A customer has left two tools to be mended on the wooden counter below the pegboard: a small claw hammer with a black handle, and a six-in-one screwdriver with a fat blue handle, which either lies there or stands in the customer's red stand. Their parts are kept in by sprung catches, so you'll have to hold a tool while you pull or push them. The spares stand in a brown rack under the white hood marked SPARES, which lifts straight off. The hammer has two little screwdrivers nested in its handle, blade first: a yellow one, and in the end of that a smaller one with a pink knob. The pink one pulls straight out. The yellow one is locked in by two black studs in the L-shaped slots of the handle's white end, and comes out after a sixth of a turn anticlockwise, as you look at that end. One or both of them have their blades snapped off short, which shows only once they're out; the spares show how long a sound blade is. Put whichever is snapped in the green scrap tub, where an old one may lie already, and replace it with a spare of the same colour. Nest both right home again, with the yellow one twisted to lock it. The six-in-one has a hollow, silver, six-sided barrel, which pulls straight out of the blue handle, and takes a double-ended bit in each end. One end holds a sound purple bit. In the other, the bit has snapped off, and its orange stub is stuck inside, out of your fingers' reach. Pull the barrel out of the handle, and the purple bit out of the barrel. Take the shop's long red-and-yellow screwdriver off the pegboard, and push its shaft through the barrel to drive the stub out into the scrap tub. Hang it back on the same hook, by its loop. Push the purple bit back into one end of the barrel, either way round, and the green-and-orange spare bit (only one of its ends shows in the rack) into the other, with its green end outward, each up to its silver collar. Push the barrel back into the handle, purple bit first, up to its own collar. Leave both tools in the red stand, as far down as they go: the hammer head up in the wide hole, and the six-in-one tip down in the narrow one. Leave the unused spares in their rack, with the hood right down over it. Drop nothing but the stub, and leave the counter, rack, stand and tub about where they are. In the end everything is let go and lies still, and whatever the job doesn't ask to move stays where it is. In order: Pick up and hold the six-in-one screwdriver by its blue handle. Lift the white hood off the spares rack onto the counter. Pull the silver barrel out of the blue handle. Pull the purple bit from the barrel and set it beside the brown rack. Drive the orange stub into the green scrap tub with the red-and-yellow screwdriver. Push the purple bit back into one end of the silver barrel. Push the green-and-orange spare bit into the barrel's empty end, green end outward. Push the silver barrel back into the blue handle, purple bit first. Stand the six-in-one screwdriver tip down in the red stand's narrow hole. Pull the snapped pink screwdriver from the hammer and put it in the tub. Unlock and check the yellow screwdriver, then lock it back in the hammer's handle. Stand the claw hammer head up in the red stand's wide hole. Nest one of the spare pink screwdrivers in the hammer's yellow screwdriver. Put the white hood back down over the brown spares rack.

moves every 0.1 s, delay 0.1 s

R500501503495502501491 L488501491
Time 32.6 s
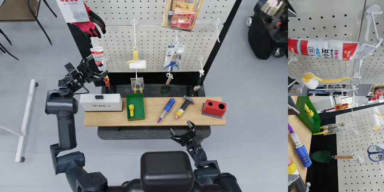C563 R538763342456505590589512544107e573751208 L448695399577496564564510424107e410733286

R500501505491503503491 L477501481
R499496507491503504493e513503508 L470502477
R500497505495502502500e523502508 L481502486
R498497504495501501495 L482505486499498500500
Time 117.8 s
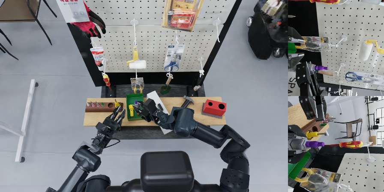C563 R481750363430539561565499576020e595735294 L463750357549499587587495451022e399737233

R500501485500500501490 L471521505500488502500
R500501485501500502490 L470522505499487502500
R501501485 L470522505499488501500
R501503490 L471521504500488501500
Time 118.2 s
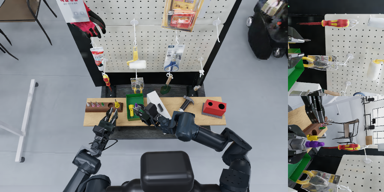C563 R481749358430535562566499575020e597737292 L451758359533500594594497467022e403740230

R500503495 L470522505500487502500
R500504498 L474521505499489501500
R500504498 L483512503500493501500
R501504498 L486508503500494501500e510507498
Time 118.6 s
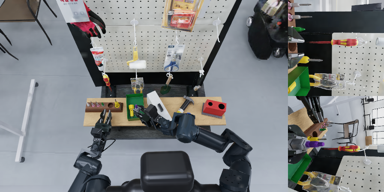C563 R481749357429535561566500576020e598737291 L441766361518501598598499482022e407743228

R501504498 L485509503500494501500e511508498
R500504498 L486510503500494500500
R500504498 L488508503500495500500
R500504498 L491506502500496501500
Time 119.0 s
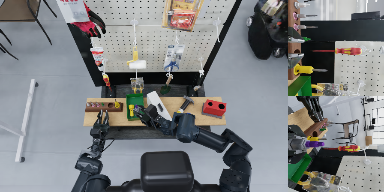C563 R482749357429535561566500576020e598737291 L435770362510501599599499490022e411746228

R500504498 L492504502500497501500
R500504498 L493503502501497500500
R500502498 L493503502
L494505501500497501500
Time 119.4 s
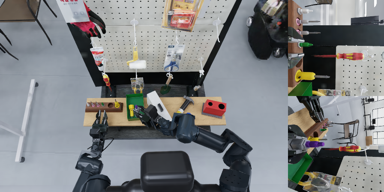C563 R481750356429536561565500576020e598737291 L433771363506501600600500494022e412747228

L494504501
L497502501
hold
hold
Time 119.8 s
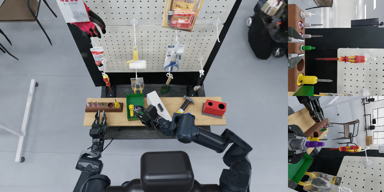C563 R481750356429536561565500576020e598737291 L431773363503501600600500497022e413748229

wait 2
L501500511
L501500520
L502499521
L502500512
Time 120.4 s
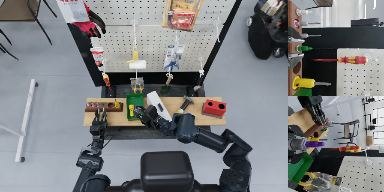C563 R482750356429536561565500576020e598737291 L430773368503501600600501497022e414749232

L502501509
L501502510
L501501510
L502501509500499499500
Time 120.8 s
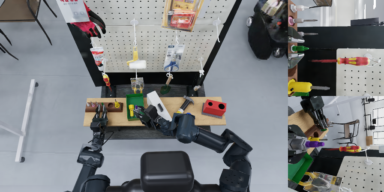C563 R482750356429536561565500576020e598737291 L431773373503501600600501497022e415750237

L502501508
L501501507
L501500507
L502501506
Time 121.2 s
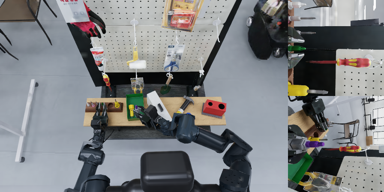C563 R482750356429536561565500576020e598737291 L431773376502500600600500498022e416751239

L501501503500500500478
L501501501500500500478
L501501500500500500489
L501501500500501500489
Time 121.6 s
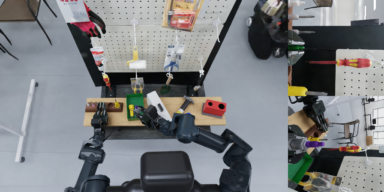C563 R482750356429536561565500576020e598737291 L431773377502500600600500498012e417752241

L501501500500501500489
hold
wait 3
L500489499
L500477499
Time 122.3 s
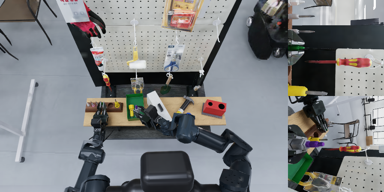C563 R482750356429536561565500576020e598737291 L431773377503501600600499497012e416751241

L500469500
L500470500
L500478485
L500485470
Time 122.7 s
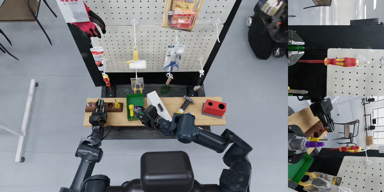C563 R482750356429536561565500576020e598737291 L431762376503500600600499497012e412749238

L501494470
L512497477500507500490
L523499479500513500490
L527502483499514501490
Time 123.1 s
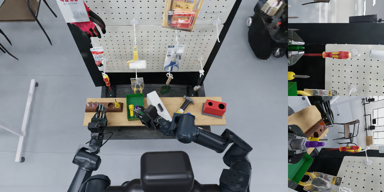C563 R482750356429536561565500576020e598737291 L435759366510500599599499490012e408745230

L529503488499515501490
L530503490500515500490
L528504490500514500490e498499501
L516502495507508521490
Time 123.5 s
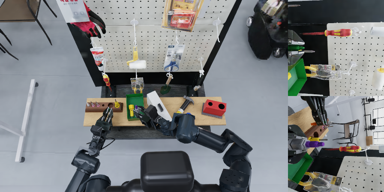C563 R482750356429536561565500576020e598737291 L448761361532501595595500468012e404741230

L504499499516502542490
L500498500519502547490
L501499500519502547490
L501499500519501547490
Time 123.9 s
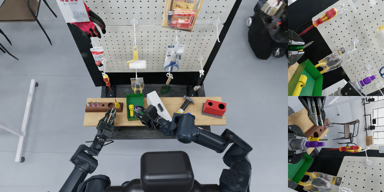C563 R482750356429536561565500576020e598737291 L450761360536502593575559470012e399737233

L503498499519501547490
L503497499519502547490
L504497499519502547490
L503498500519502547490e494494509
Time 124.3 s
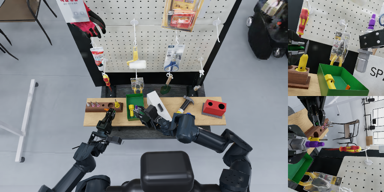C563 R482750356429536561565500576020e598737291 L449761360535502594513599493012e393731237

L504499499518502546490
L501500499519501547490
L502501499519501547490
L501502500518501546490
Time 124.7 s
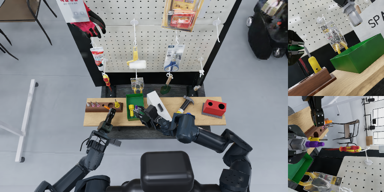C563 R482750356429536561565500576020e598737291 L450761360536501593444580520012e391729241

L500501500519501547490
L500500501519501547490
L500500501519501547490
L512499495511507526490
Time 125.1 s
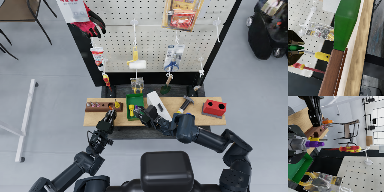C563 R482750356429536561565500576020e598737291 L450761360536502593408515535012e389727245

L524500490502513505490
L518500492500509500490
L515500493500507500490
L519500491500510500490
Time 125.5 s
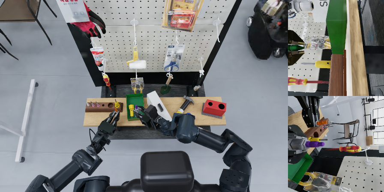C563 R482750356429536561565500576020e598737291 L457762357547502588412501547012e388725246

L519500492500510500490
L510500496500505500490
L508500497500504500490
L511500495500505500490
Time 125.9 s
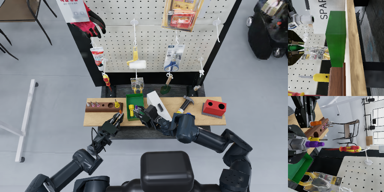C563 R482750356429536561565500576020e598737291 L463762354557503582418501557012e388725247

L510499496500504500490
L509499496500504500490
L509499496501504499490
L509499497501504499490
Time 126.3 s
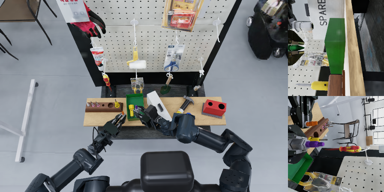C563 R482750356429536561565500576020e598737291 L466762353561503579421501561012e388725248

L508500497500504500490e499499504
L506499498e499497504
L503499498
L502498499
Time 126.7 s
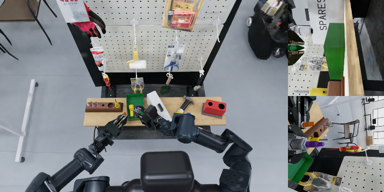C563 R482750356429536561565500576020e598737291 L469763352564503576424501564012e389726249

L501498499
L501498499
L501499500
L502499500
L502499499
L501499499
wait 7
R500485501 L514505499500501500490
R500473501500500501490 L525510498499502501490
R500472503 L520507499
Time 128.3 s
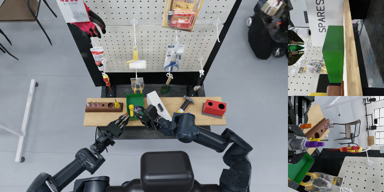C563 R482748355430537561565501576020e598736291 L472764351566503575424500566012e390727249

R500479502 L515503502
R500480501 L516504502
R499477503 L516505502
R499481502 L512505502
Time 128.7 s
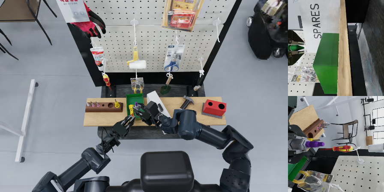C563 R482739356429536561565501576020e597734294 L479766351566504575425501566012e393732250

R499487501 L507503502
R500493501 L506501504
R500497501 L505500506
R500497501 L505500506
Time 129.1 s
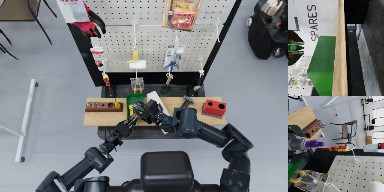C563 R482736356429536561565500576020e597733295 L483767352566504575425501566012e395734251

R500497501 L505501506
R500497501 L506500506
R500498501 L506500506500501500490
R500498501 L504500504
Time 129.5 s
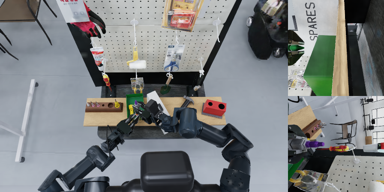C563 R482736356429536561565501576020e597733295 L485767354566504575425501566012e397736252

R500498501 L501500502
R500498501
hold
hold
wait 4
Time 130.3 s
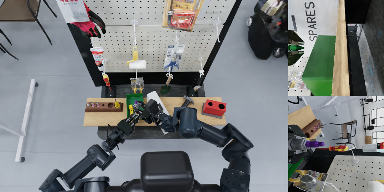C563 R482735356429535561565500576020e597733296 L485767355567504574426501567012e397736253

L500497501
L500495501
L500493500499500500490
R499503500 L499493501
R499505500 L499491501
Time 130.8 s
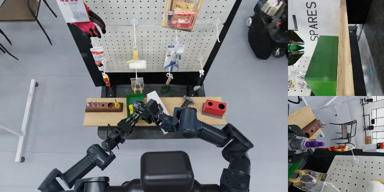C563 R482735356429535561565500576020e597733296 L486766355567505574425502567012e397736253

R499507499 L499493501
R500509498 L500493500
R501509499 L500492500
R501509499 L500492500
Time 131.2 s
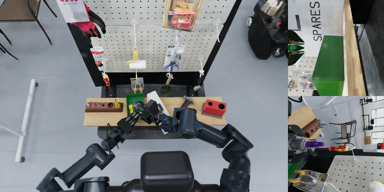C563 R482737356429535561565500576020e597733295 L485763355567505575425502566012e395734253

R500509499 L500492501
R500510498 L500491501501500500490
R501510498 L500491501
R501510498 L501492501502500500490
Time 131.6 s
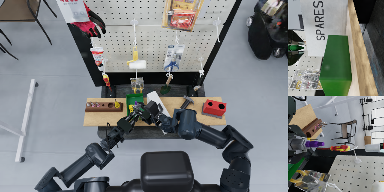C563 R482739356429534562565500576020e597734294 L485761355566505575425502566012e395733253

R501510498498500499490 L501491502
R501510498497500498490 L501491502502500499490
R501510497 L501491502
R501509497 L501491502502500498490
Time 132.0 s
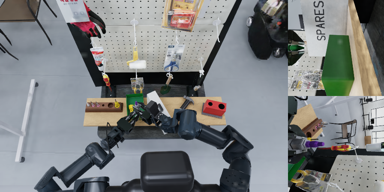C563 R482739357429535562566500575020e597734294 L485760355566505575425501566012e394733254

R501510497 L501491502
R501510497 L501491502
R501510497 L500491502
R501510497 L500491502
R501510497 L500491502
R501510497 L500491502
R500505499499500500490 L500496501501500500514
R500500500500500500490 L500501500500500500514
L491504488499500501512
R500503499 L481505476
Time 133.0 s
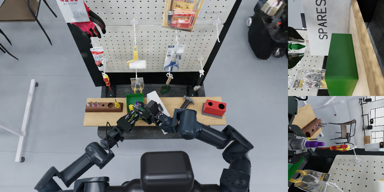C563 R482738357429534562566501575020e597734294 L485758355566503575425501566023e394732253

R500503500 L480511476497500502500
R500503500 L489513486482499485500
R500502500 L497511494468498468500
L501510495464499464500
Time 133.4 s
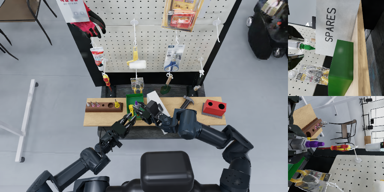C563 R482739357429535562566500575020e597734294 L479757350566503575427525563026e390727249

R500502499 L502509495464499464500
L501508495465499464500
L502508494465499463500
L502507495464499463500
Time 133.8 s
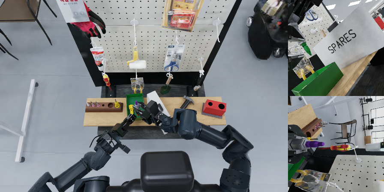C563 R482739357429535562566500575020e597734294 L479758350565503576460586531026e390728247

L503506495465499463500
L502505495466499463500
L502506495465499463500
L500506496465499463500
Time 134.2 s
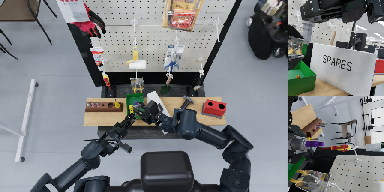C563 R482739357429535562566500575020e597734294 L479758350565504576517597480026e391729246

L501505496466499462500
L500506496466498463500
L500506496465498462500
L501505496465498462500
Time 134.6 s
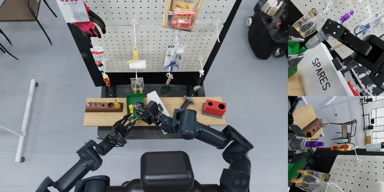C563 R482739357429535561566500575020e597734294 L479758350566505575559559445026e393732243

L500505496466498462500
L502489498483499478516
L502478499499499494516
L502476500503499498510
